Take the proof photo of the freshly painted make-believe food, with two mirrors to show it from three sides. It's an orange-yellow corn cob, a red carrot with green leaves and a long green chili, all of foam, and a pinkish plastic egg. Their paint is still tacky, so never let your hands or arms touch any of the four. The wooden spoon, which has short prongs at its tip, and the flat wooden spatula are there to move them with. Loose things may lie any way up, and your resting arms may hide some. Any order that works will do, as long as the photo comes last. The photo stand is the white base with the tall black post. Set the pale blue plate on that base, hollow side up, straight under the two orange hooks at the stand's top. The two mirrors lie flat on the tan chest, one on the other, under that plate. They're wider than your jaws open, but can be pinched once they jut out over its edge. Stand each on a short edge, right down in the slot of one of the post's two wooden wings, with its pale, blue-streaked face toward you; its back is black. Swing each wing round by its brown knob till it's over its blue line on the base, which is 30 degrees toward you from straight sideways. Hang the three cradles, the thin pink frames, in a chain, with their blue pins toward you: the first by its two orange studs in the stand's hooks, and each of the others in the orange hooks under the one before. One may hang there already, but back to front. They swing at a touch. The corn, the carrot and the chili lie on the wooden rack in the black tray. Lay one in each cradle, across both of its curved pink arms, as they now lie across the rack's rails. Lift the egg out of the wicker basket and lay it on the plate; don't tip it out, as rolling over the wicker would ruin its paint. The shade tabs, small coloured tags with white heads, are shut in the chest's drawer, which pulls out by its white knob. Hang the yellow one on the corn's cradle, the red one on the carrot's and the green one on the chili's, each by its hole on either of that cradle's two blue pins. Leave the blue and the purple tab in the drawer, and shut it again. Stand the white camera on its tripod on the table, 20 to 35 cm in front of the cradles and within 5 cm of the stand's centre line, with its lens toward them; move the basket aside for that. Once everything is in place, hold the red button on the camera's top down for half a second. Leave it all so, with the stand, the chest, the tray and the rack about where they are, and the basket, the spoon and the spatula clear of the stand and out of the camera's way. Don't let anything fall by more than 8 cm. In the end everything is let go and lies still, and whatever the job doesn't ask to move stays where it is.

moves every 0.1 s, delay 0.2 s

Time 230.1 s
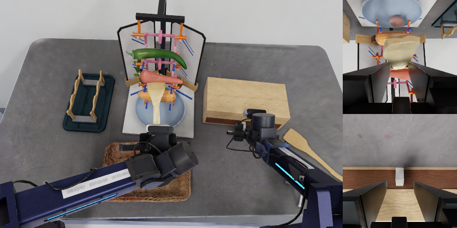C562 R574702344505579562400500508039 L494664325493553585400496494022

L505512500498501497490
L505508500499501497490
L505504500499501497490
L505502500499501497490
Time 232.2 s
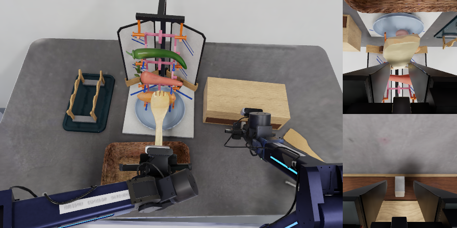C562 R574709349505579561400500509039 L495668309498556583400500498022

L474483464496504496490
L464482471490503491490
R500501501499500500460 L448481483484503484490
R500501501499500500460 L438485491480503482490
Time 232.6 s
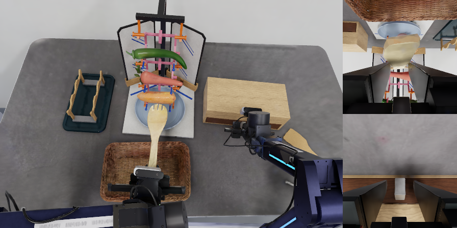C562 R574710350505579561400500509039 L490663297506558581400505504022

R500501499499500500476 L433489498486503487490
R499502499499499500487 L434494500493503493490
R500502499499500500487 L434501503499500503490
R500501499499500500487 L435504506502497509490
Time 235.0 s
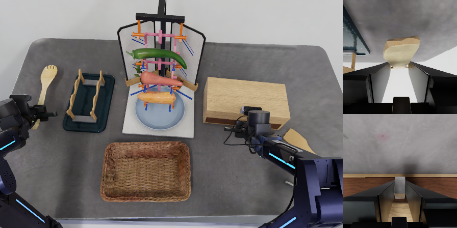C562 R574710351505579561400500509014 L386700365494559580400499493022

L503510503503503501490
L504502502502503500490
L504497502502503500490
L504498501
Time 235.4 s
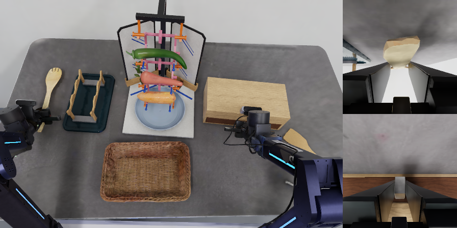C562 R574710351505579561400500509014 L386708366496556583400499495022

L504499501
L504498501
L503499500
hold
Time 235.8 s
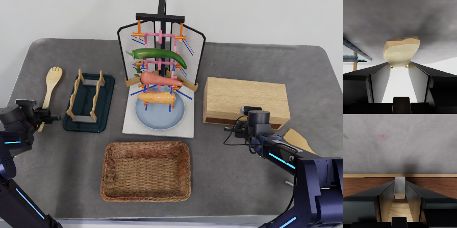C562 R574710351505579561400500509014 L386707366497556583400499496022

hold
hold
R499500492
R498500484
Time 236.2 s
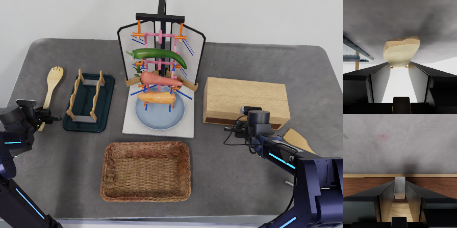C562 R574710351505579561400500509014 L387707366498555583400499498022

R497500474
R497500470
R497500466
R497500465
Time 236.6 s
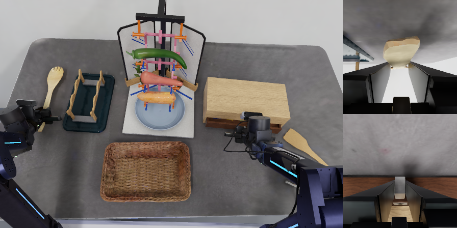C562 R574710342505579561400500509014 L387707366498555583400499498022

R497499466
R497499467
R497500472
R498499477
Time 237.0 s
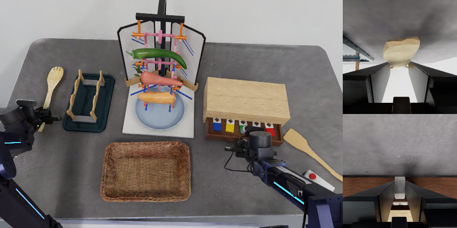C562 R572710329505579561400500509014 L387707366498555583400499498022

R499499487
R500499495
hold
hold
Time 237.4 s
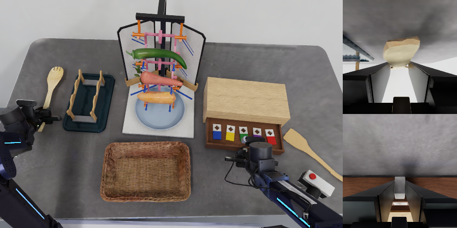C562 R572710324505579561400500509014 L387707366498555583400499498022

R500499499501500500523
R500499499501500500523
R500499500501500500517
R499493507504500500500
R499494506503500500500
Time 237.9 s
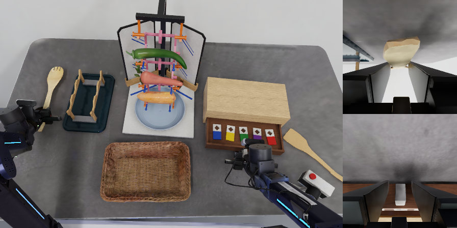C562 R572711321505581559400500509035 L387707366498555583400499498022

R500496505
R501498503
R500489494 L499506500
R500480486 L500512500
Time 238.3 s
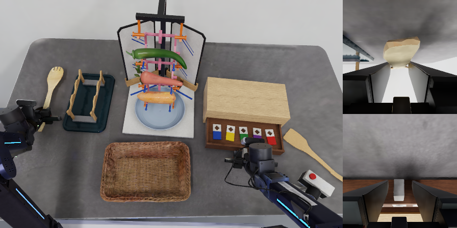C562 R571710323505579561400499508035 L387707366498555583400499498022

R500472488495500500506 L500514500
R500470494489499499506 L500513500
R501469516478498500500 L499510501
R502472533469496500500 L500510500
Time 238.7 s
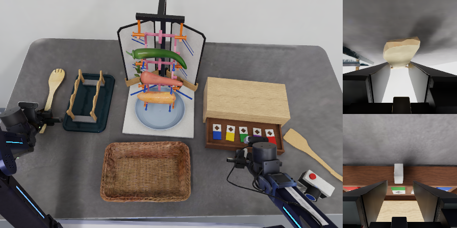C562 R571700321505579561400500508039 L387711366498555583400499498022

R504486535468496502500 L500507500
R505500526469496503500 L500503500
R503516508479497503500 L500503499
R500524496490498502500 L500503499
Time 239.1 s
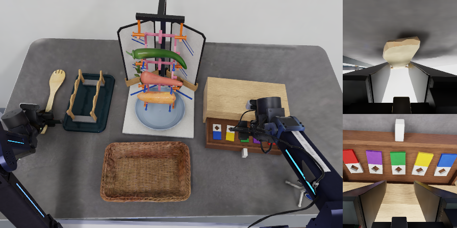C562 R573690338502596529400501505041 L387713367498555584400499498022

R498517493496499501500 L500503499
R499508498 L500503499
R499502500 L500502499
R499503498 L500502499
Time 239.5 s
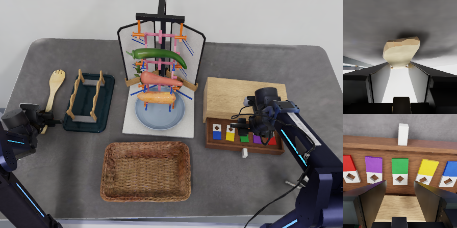C562 R574695337501598521400500503041 L387713367498555584400499498022

R499503498 L500502499
R499502498 L500502499
R499502498 L500502499
R499501498 L500502499
hold
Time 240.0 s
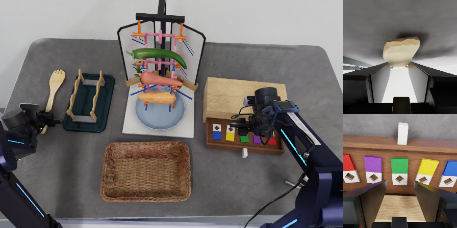C562 R573696338501598521400500503041 L387713367498554584400499498022

hold
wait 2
L500501499499499500518
L499501499499499500518
L499500500500500500515
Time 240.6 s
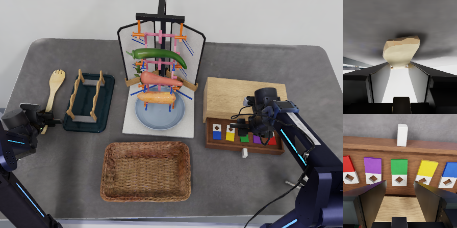C562 R573696337500598521400500503041 L387714366498555584400499498024

L501499501
L502499501
L502499501
L501499501
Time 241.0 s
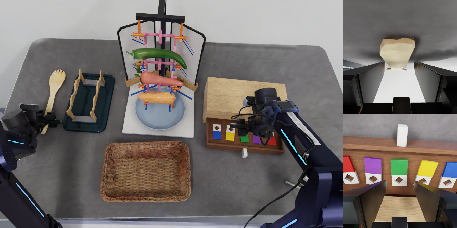C562 R573696337500598521400500503041 L386714366497556583400499497039

R500508500 L501487501
R500515501 L501476501
R500519502 L502461500
R500519504 L504454499
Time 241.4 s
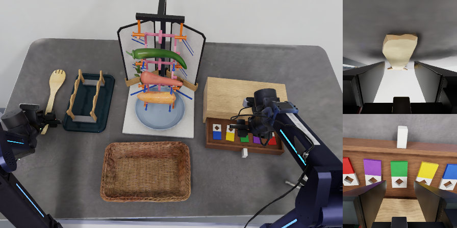C562 R573699336500598519400500503041 L387711366497556583400499497039

R500518504 L513449493
R500517504 L520447487501500500500
R500510504 L526448480
R500503503 L527450474501499500500
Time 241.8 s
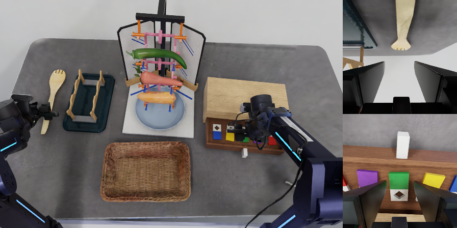C562 R573706336500598519400500503041 L391691364498553584400498499039

R500500503 L529453468501499500500
R500500503 L528455465502498500500
R501500503501500500460 L529460460
R501500502501500501460 L528463456502498499500
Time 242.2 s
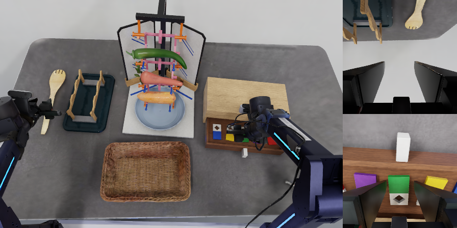C562 R573707337500598520400500503041 L403671353499551586400498500039

R501500501500500500471 L526471450502498499500
R501500501500500500471 L525474447502499499500
R501500501500500500471 L523481443502499499500
L522485440502498499500
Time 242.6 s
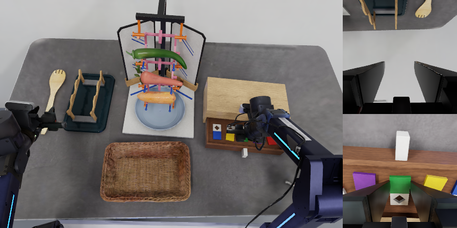C562 R573707337500598520400499503029 L415658335500547588400498501039

L517493444502498498500
L513498449502498498500
L508502461
L505501470501498499500
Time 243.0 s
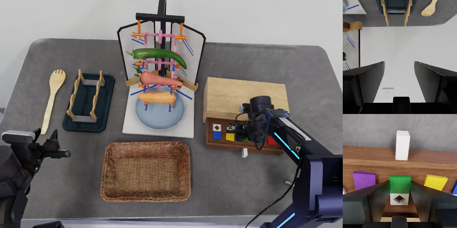C562 R573707337499598520400499503029 L422654316501543590400499502039

L501500484
L499499494
L498497498
L497497499
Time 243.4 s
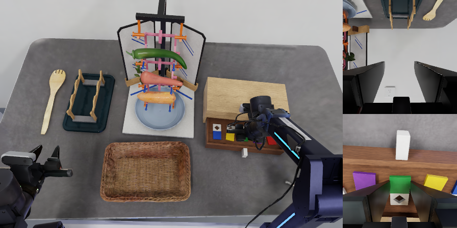C562 R573707337499598520400499503029 L424655307502543590400500502039

L497496499
L498496499
L499497499
L499497500
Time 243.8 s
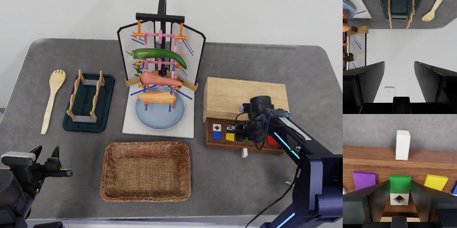C562 R573707337499598520400499503029 L424655307501543590400500501039

L499498500
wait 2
R500489499
R500477499
R495464497503498497490
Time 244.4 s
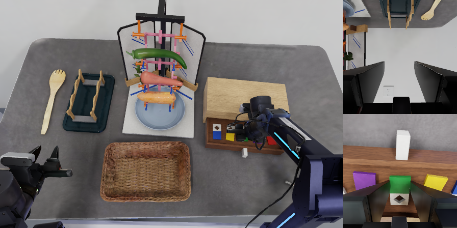C562 R573707337499598520400499503029 L424654307500543590400500500039

R490458495506495495490
R475455490514488488490
R465452488521483483490
R457450492529483483490
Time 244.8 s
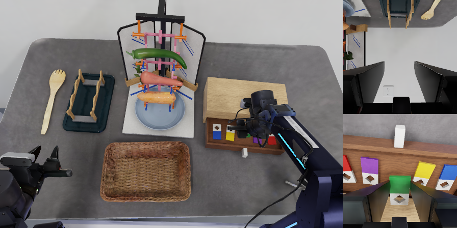C562 R569692336505596528400506496029 L424654307500542591400500500039

R457448498535485485490
R455448506538490491490
R453447511538493497490
R451447513537497504490
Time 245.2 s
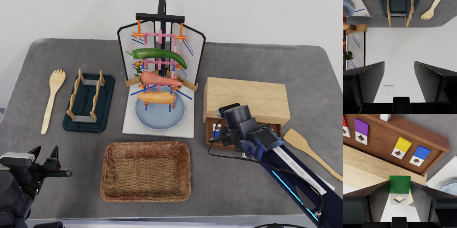C562 R551675333511575565407531480029 L424654307500542591400500500039

R450447513535499508490
R448448511532501514490
R447449508529502518490
R447450502526501521490
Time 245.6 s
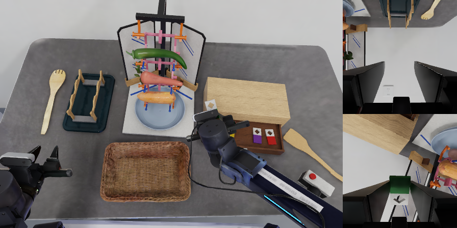C562 R532658338504542591406532489029 L424654307500542591400500500039

R447449498524501523490
R454455497519500521490
R461461497515499518490
R477475510510499512490
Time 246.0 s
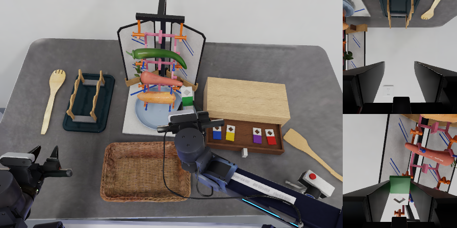C562 R511643338497515599401511495029 L424654307500542591400500500039

R489487522506500508490
R497496526502500504490
R498499523
R498498512
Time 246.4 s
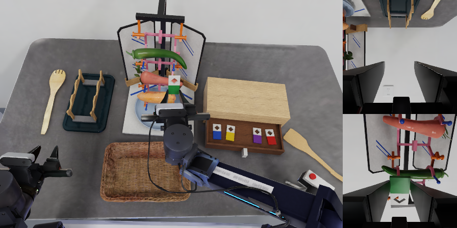C562 R505638345497506600400502497029 L424654307500542591400500500039

R497497503
R497495499
R497496499
R497497498
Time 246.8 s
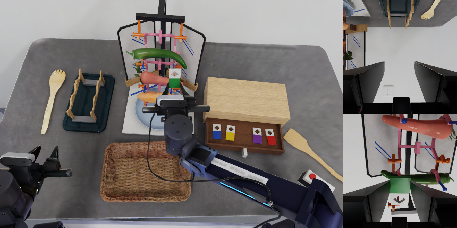C562 R506638349497506600400502497029 L424654307500542591400500500039

R497496498
R498497499
R499497499
R500498499
hold
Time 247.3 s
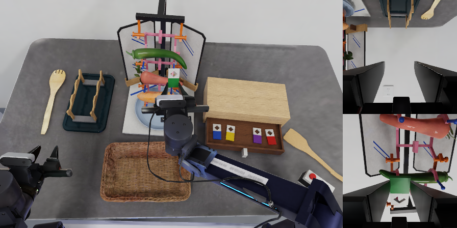C562 R505638349496506600400501496029 L424654307500542591400500500039

hold
hold
hold
R500503503501499499490
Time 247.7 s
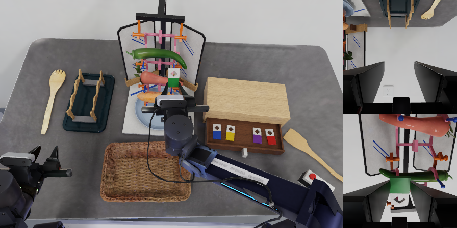C562 R505638348496506600400501496029 L424654307500542591400500500039

R500506507502499499490
R500507510
R500508510
R500505510
R500503511
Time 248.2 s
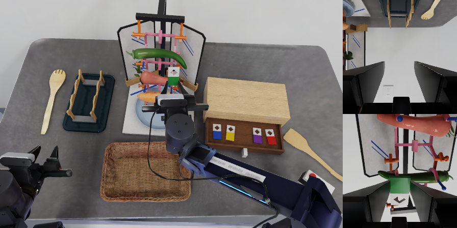C562 R505639351495504600400500495029 L424654307500542591400500500039

R501503511
R501504511
R500504507
R499503504
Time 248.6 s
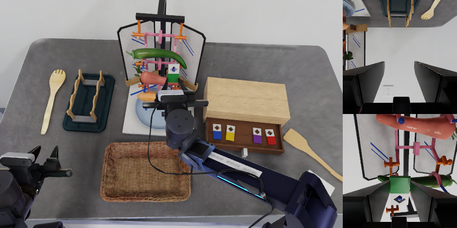C562 R505639355495504600400500495029 L424654307500542591400500500039

R499502502
R500502501
R500502501
R500503501
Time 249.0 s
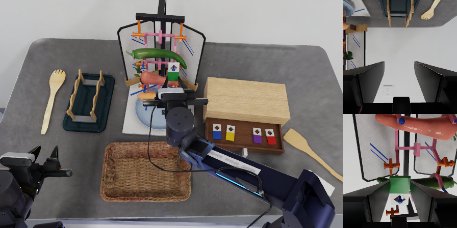C562 R505640355495504600400500495029 L424654307500542591400500500039

R500502501
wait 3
R500501500501500500514
R500500500501500500514
R500500500500500500512
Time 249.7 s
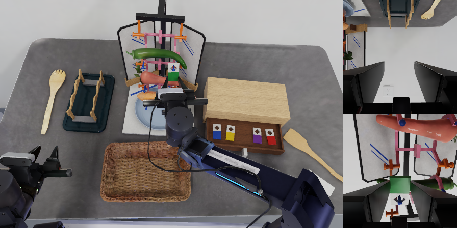C562 R505640355495504600400501495030 L424654307500542591400500500039

hold
hold
hold
hold
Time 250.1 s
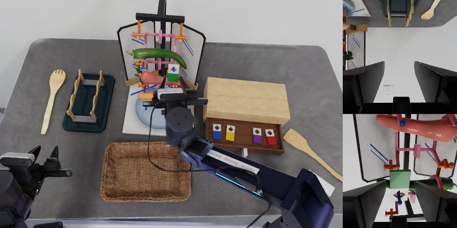C562 R505640355495504600400501495042 L424654307500542591400500500039

R501500492
R502500483
R502499476
R503497473
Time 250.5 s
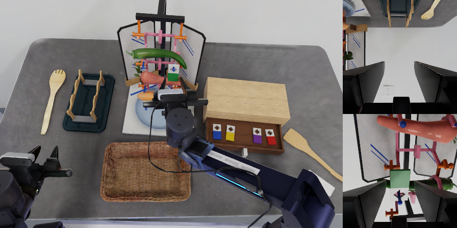C562 R505641354494504600400502494042 L424654307500542591400500500039

R514502474497502493500
R525507475494503486500
R545519491487504476500
R556528507481504469500
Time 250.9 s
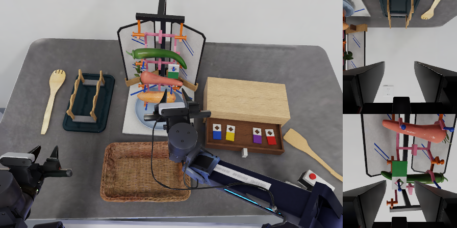C562 R509641343495507600401508494042 L424654307500542591400500500039

R563535512476503470500
R561536508474501475500
R561535502473501484500
R561535499472502490500
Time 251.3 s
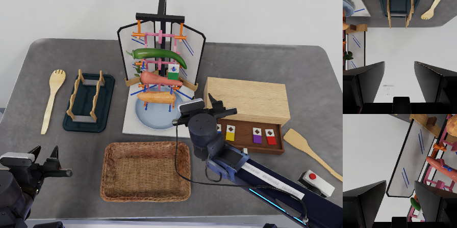C562 R532651346507534594409540492042 L424654307500542591400500500039

R560535494471503497500
R559535491470505501500
R558534488470507506500
R557536487470508509500
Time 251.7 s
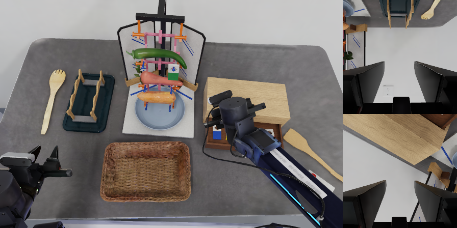C562 R557664346515565575411541482042 L424654307500542591400500500039

R557536485472509512500
R556535484474509514500
R554533483477508515500
R552533483478507515500
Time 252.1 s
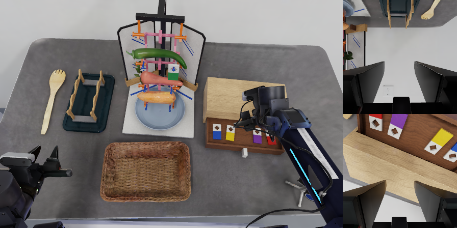C562 R580677341512589544404521484042 L424654307500542591400500500039

R540532485484504512500
R529532487489502510500
R513528493494500506500
R504526497497499503500
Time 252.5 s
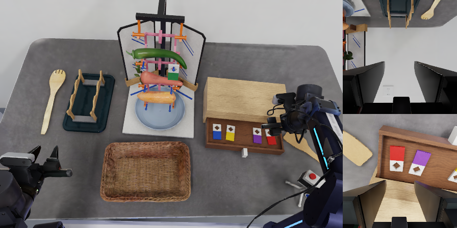C562 R598690336500597523400502491042 L424654307500542591400500500039

R498514501
R499505502
hold
hold
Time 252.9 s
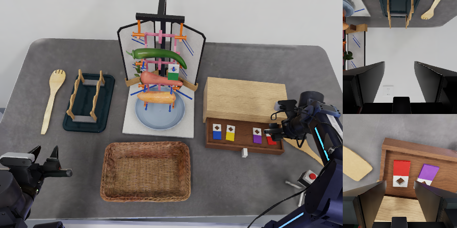C562 R599696335498598520400500491042 L424654307500542591400500500039

hold
hold
R496502499500507501500
R494504498500514501500
R495509498500514500500
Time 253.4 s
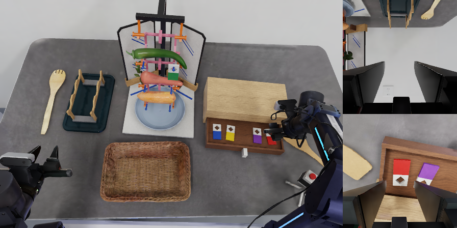C562 R599696335498598520400499492042 L424654307500542591400500500039

R499513500500510499500
R501516500500505499500
R501518501
R501518501
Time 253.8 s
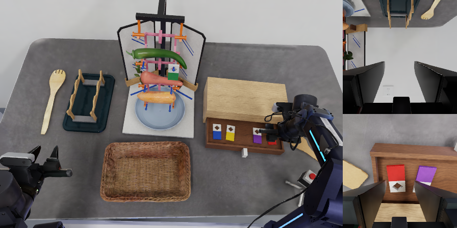C562 R597700334499598520400498503042 L424654307500542591400500500039

R502518501
R502510501
R502504501
R501504499
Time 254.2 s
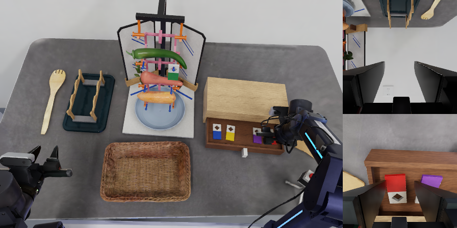C562 R597706335499598521400498504042 L424654307500542591400500500039

R501504499
R501504499499501499460
R501504498499501499460
R497504497499500501472
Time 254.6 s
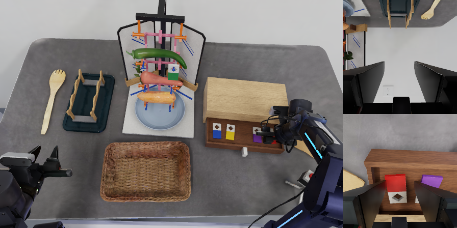C562 R599706335502598521400501505029 L424654307500542591400500500039

R499504495498501500488
R502504494497501499500
R502504494497501499500
R502504494497501499500
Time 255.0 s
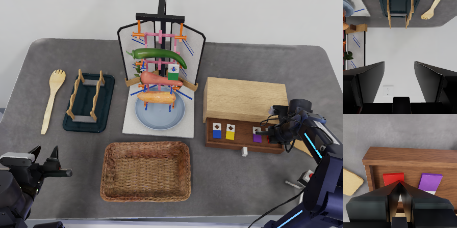C562 R597706336499597523400498504000 L424654307500542591400500500039

R502504494497501499500
R502504494497501499500
R502504494497501499500
R502504494497501499500
R502504494497501499500
R502504495497501499500
R502504495497501499500
R502504495
R502504495498501499540
R502504495498501499540
R500504495497501500532
R493504495498499503512
R489504495498499504500
R489504495498499504500
